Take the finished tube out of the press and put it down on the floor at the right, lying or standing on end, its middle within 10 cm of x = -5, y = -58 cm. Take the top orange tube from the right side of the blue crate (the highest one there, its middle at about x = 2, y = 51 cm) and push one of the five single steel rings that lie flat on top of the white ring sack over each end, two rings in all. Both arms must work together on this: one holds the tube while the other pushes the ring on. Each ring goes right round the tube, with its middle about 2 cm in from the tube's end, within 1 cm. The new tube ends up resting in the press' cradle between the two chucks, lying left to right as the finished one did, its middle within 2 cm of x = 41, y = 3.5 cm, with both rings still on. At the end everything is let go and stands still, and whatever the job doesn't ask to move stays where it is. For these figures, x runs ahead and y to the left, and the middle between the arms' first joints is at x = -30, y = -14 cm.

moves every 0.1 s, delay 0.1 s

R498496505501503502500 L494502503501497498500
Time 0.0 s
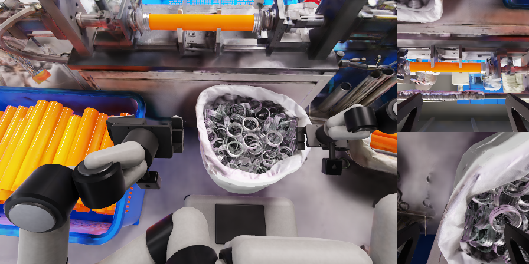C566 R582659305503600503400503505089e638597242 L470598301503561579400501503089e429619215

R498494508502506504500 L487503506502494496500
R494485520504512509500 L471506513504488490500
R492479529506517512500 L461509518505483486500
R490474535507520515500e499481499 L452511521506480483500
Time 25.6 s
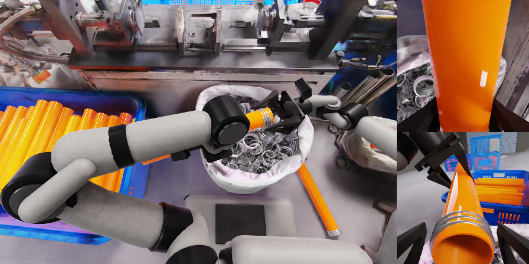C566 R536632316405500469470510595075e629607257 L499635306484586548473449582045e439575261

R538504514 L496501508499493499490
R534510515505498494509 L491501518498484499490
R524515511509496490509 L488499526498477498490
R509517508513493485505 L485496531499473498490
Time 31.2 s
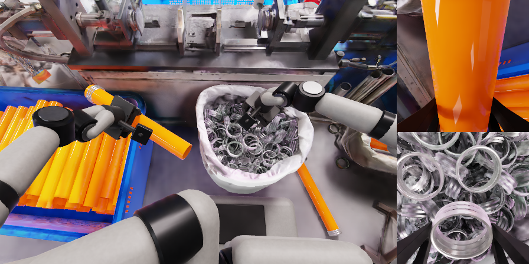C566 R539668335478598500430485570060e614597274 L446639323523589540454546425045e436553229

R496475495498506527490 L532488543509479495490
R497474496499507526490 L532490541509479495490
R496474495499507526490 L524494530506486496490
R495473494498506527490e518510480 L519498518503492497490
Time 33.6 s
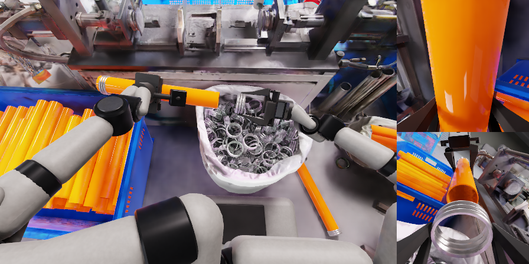C566 R522631329402500519516446583060e626617257 L461634343512579560485561422045e430564234

R500497501
R500498500
hold
hold
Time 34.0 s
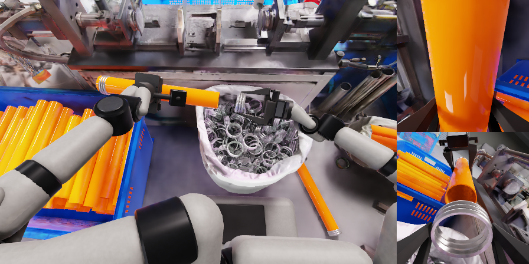C566 R522631330402500519516446582060e626617257 L461634343512579560485561422045e430564234

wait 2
R497500501
R494500501
R488499501
R482499501
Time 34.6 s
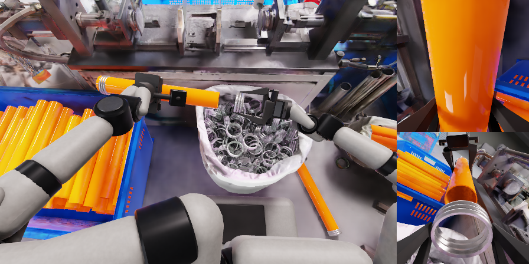C566 R521631330402501520516445582060e626617257 L461634343512579560485561422045e430564234

R479500501
R479501502
R480500503
R481502504
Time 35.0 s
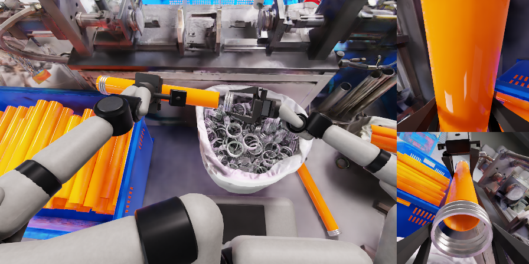C566 R513630330402500519516445582060e622621261 L461634343512579560485561422045e430564234

R482503504
R481502504
R481501503
R481501501 L504500499
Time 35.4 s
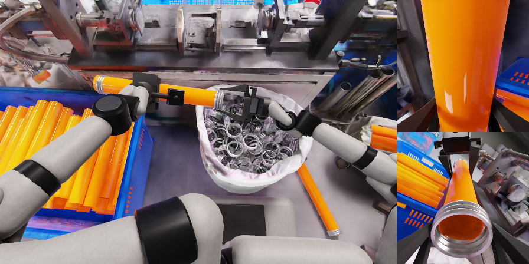C566 R506630333402500520516445582060e618624264 L458634343509579560486561422045e430564234

R484499499 L508501498
R487499498 L513501498500502498490
R491500498 L516502498500503498490
R493499496 L518502497500504497490
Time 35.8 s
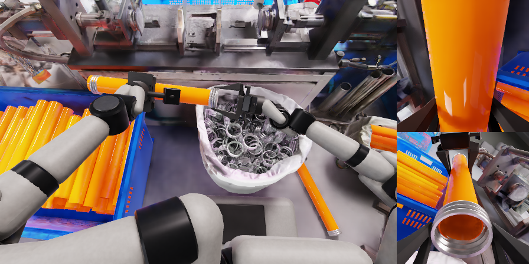C566 R503631334402501521517445582060e615625266 L455633344506579561487561422045e430563234

R494498495 L519502497499504497490
R494498495 L519502497500504497490
R495498496 L519501498500504497490
R494498495 L519501497500504497490
R494498495 L519501497500504497490
R494497495 L519501498500504497490
R500497494 L519502498500505497490
R505498494 L519502498500505497490
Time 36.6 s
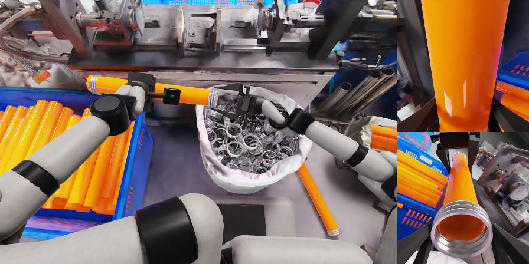C566 R503632334402501521517445582060e615625265 L455633344505579561487561422045e430563234

R518498492 L518501498500504497490
R529498492 L515501498500503497490
R537498490 L510501499500502498490
R541500493
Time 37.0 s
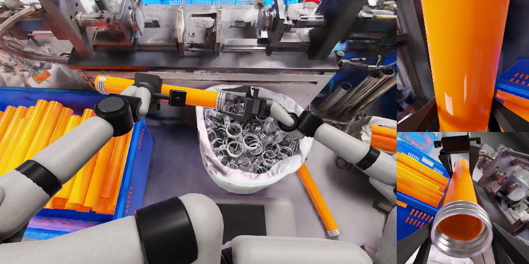C566 R510630331402500520517445582060e620622262 L461634343511579560485561422045e430564234

R540504493 L497500500
R538503493 L497501500
R527501494 L498500500
R519501496
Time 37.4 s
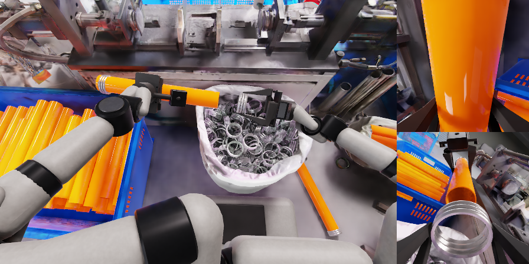C566 R525631329402500520517445582060e628615255 L461634343511579561485562423045e430564234

R508500496
R502499497
R499499498
R497499499
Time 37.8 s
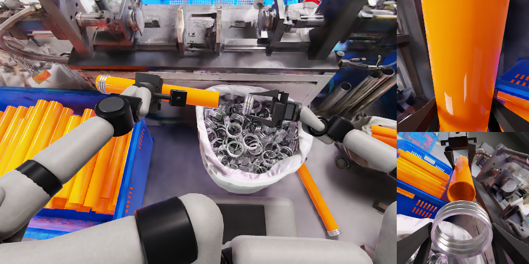C566 R528631328402500520517445582060e629614254 L461634343511579561485561423045e430564234

R490499500
R485500501
R482500501
R484500502
R488501501
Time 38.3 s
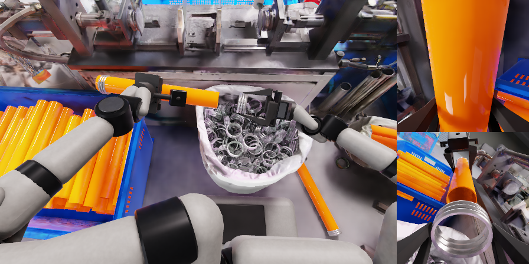C566 R523630329402500519516445582060e627616256 L461634343511579561485561423045e430564234

R492501501
R496501501
R498501501
R500502501
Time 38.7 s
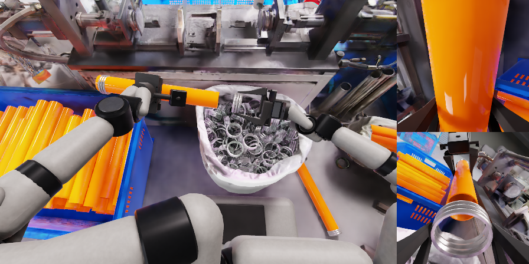C566 R520630329402500519516445582060e626618257 L461634343511579561485561423045e430564234

R500502501
R500503501
R501503501
hold
hold
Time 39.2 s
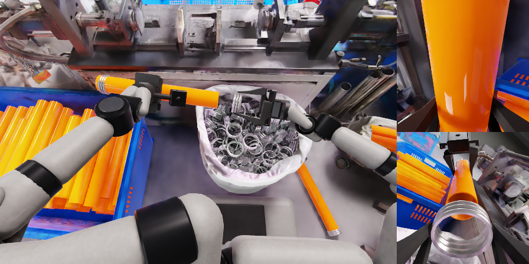C566 R520630329402500519516445582060e625618257 L461634343511579561485561423045e430564234

hold
R497501501
R494502502
R486503503
R481503504
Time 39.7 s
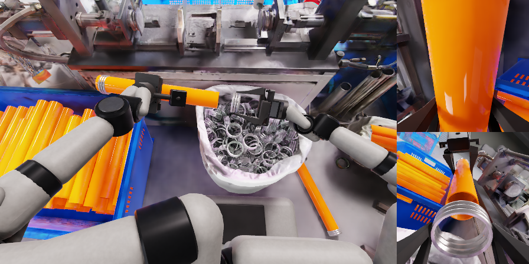C566 R517631330402500519516445582060e624620259 L461634343511579561485561423045e430564234

R479501504
R479499504
R479498504
R478498504
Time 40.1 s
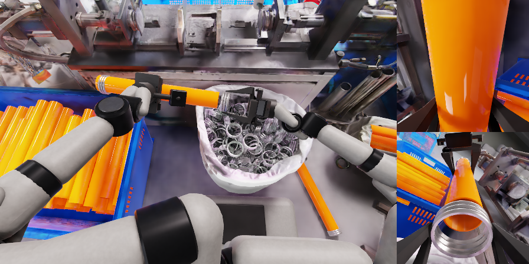C566 R510632332402500519516446582060e620623262 L461634343511579561485561423045e430564234

R479497503
R481498503
R487498502
R491499502
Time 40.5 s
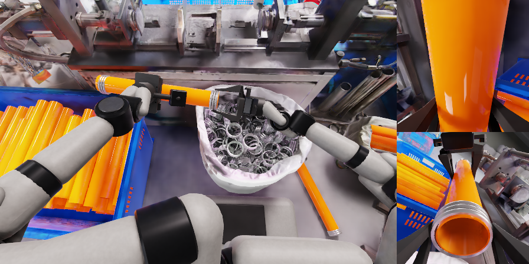C566 R502632333402500519516446582060e615626265 L461634343511579561485561423045e430564234

R496499502
R498499501
hold
hold
